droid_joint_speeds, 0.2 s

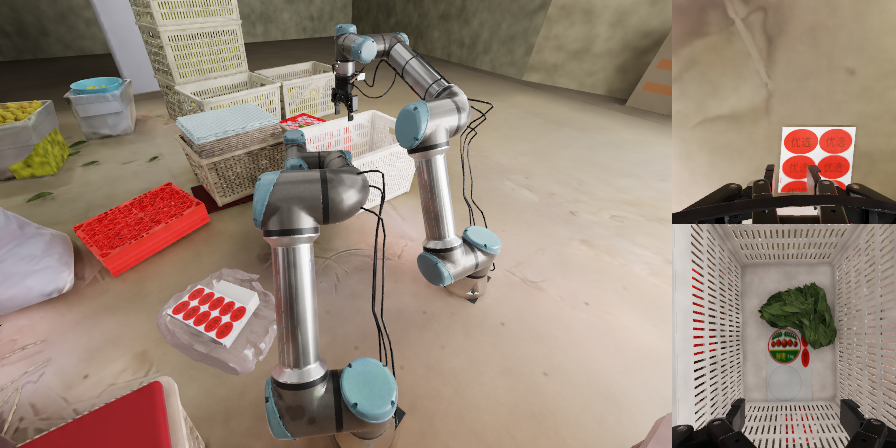R joints 69 -60 42 -72 -90 -97, 684 -418 389, 0 0 -100, -97 24 0, 87. L joints 48 -50 68 -114 -94 57, 648 -139 114, 3 -12 -99, 99 -16 5, 34. Camera -111 530 846, 51 -58 -64, -75 -66 1

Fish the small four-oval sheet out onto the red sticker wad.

[0.00, 0.00, 0.00, 0.00, 0.00, 0.00, 0.00, 0.00, 0.01, -0.01, 0.01, -0.01, 0.00, 0.61]
